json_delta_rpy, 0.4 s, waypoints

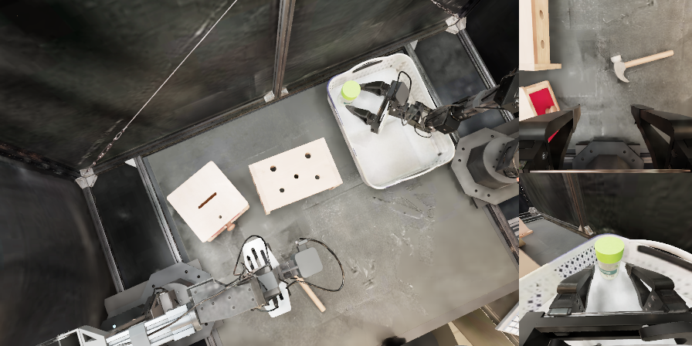R 327 -197 43, 74 62 -27, 64 -77 0, 58. L 3 211 202, 0 -21 -98, -100 0 0, 59. Camera 77 207 1058, 15 -7 -99, -40 -92 0

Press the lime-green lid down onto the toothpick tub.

{"right": {"position": {"x": -15.3, "y": -13.7, "z": 91.7}, "rotation": {"roll": 1.0, "pitch": -1.1, "yaw": -0.1}, "grip": 1.00}, "left": {"rotation": {"roll": -0.1, "pitch": 0.0, "yaw": 0.0}, "grip": 1.00}}
